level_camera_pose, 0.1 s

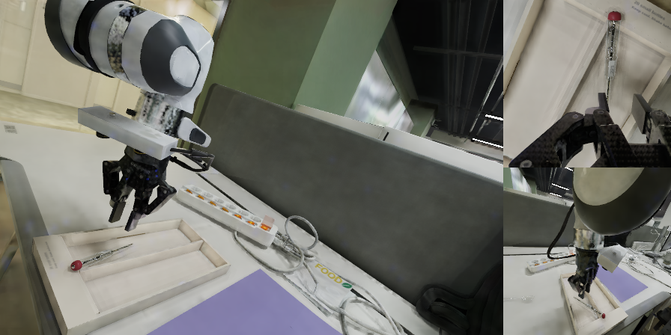R -142 258 405, -2 99 -11, -97 1 23, 30. Camera 336, 8 21 97, 93 -37 0
R464565351498599489403501523030

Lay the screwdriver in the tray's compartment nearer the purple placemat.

R465567351498599488403501523030
